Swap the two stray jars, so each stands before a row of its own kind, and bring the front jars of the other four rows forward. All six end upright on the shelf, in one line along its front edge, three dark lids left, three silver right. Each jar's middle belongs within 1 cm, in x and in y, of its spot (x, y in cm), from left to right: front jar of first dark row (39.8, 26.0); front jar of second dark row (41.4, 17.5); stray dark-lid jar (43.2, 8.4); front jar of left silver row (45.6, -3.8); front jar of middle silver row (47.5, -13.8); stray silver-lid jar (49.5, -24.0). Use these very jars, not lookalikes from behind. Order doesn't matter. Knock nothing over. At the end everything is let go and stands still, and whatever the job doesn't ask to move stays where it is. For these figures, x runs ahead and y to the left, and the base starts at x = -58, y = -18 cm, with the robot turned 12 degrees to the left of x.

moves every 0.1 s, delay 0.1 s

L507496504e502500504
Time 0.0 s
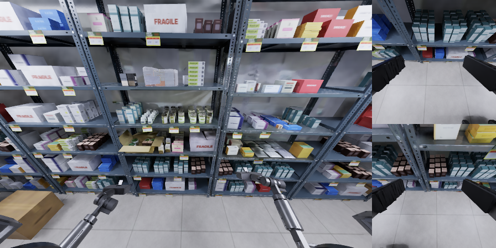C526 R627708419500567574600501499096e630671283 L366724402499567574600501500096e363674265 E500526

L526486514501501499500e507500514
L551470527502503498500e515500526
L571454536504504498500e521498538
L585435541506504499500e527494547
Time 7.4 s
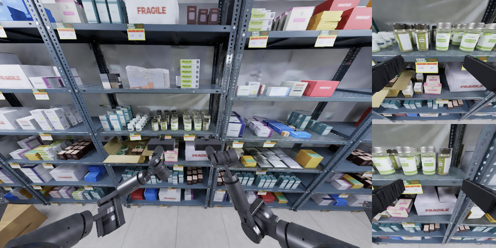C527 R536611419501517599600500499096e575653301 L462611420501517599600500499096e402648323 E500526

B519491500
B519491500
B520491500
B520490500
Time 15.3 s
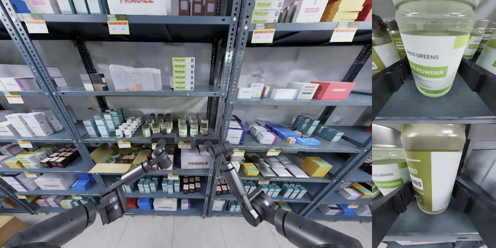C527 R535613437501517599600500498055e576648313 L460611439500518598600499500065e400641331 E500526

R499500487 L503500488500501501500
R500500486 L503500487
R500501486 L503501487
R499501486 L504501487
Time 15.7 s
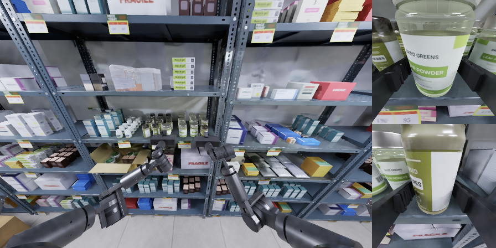C527 R535613431501517599600500498055e576650310 L461611433501518598600500499065e400643329 E500526

R499500486 L504500487500501500500
R500500487 L508500491500502500500
R502501487e506506496 L512501495500502500500
R502501487e506506497 L513501496500503500500
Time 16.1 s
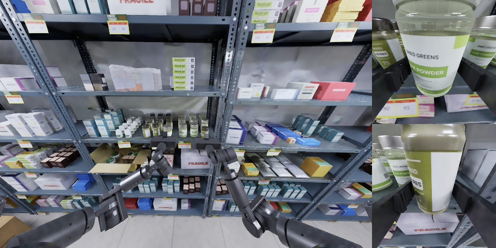C527 R535613425501517599600500499055e576653306 L464611429503518598600500497065e401644327 E500526

R502500487 L513500496
R502500487 L513500496500502500500
R501500487 L513500497
R505501490 L513500498500502500500
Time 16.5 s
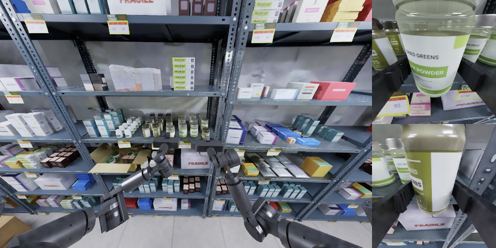C527 R536613419501517599600500498055e577655304 L469611427506518598600500494065e403644327 E500526

R510501494 L514499499500503500500
R513500494 L514500500500503500500
R512500494 L514500500500503500500
R511501494 L513499500
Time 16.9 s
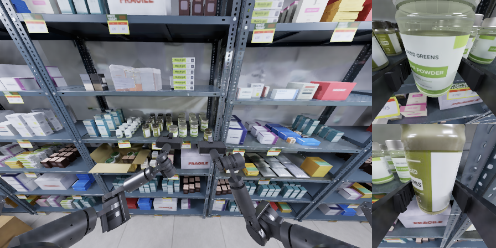C527 R540612416501517599600500499055e579657302 L475611427510518598599500489065e405643327 E500526

R512501494 L513499500500502500500
R513501497 L514500500500503499500
R513501500 L514500500500503500500
R514500500 L514500500
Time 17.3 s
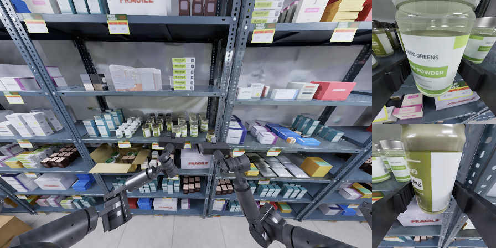C527 R545613414501517599600500499055e582659301 L481611427514518597599500486065e408642327 E500526

R515500500 L514499500500502500500
R514501500 L514499499500503499500
R513501500 L513500500500503500500
R514500500 L513500500
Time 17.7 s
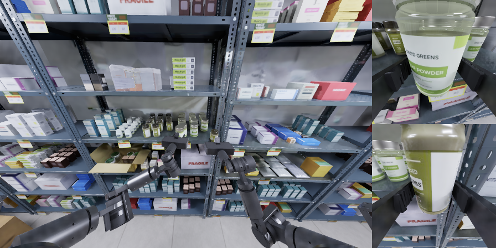C527 R551613414501517599600500499055e586661301 L487611427518518597598500482065e410640327 E500526

R514500500 L514499500501502500500
R514500500 L514499500501503499500
R514500500 L513500500500502500500
R514501501 L514500499500502500500e502492505
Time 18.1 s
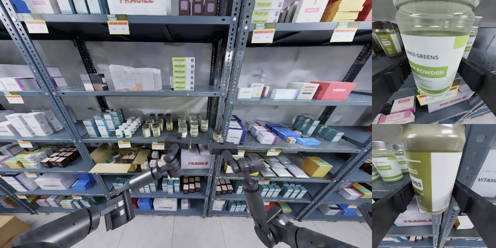C527 R557613413501517599600500499055e590662301 L493611427521517596598500479065e412639327 E500526

R514501501 L514499499500503500500e501493506
R514500500 L513499501
R514500500 L513500500500502500500
R514501500 L513500500500503499500
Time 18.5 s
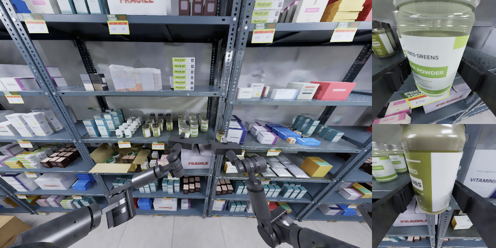C527 R563613414501517599600500499055e594663302 L500611426524518595597500475065e414636329 E500526

R515501500 L514500500500503500500
R514500500 L514499500
R514500500 L514499500500502500500e502491506
R511500500 L514499499500503499500e500492507
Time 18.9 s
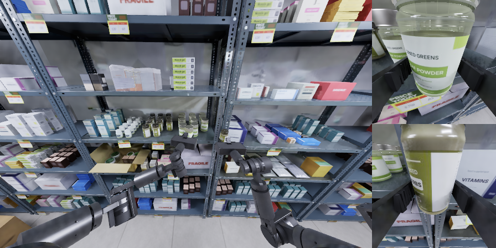C527 R569613413501517599600500499055e599664302 L506611426528518594596500471065e416634329 E500526

R508500500 L513499500500503500500
R506500500 L513500500
R506501500e500502496 L513499500501502500500
R507501500e500502495 L514499500501503500500
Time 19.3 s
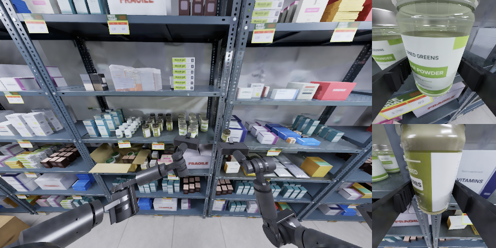C527 R572613413501517599600500499055e601665302 L512611426532518593595500468065e418631331 E500526

R506501500 L513500500500502500500
R503500500 L513499500500502499500e502490506
L514499500500503500500e501489507
L513499501
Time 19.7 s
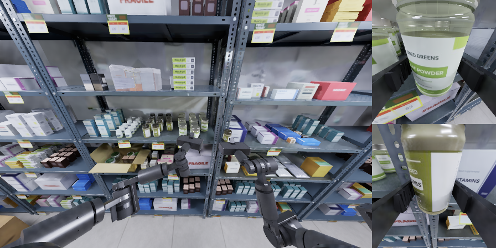C527 R574613413501517599600500499055e601665301 L518611426536517592593500463065e420628331 E500526

L514500500500502500500
L514499499500503499500
L513499500500502500500
L513500500500502500500e503489505
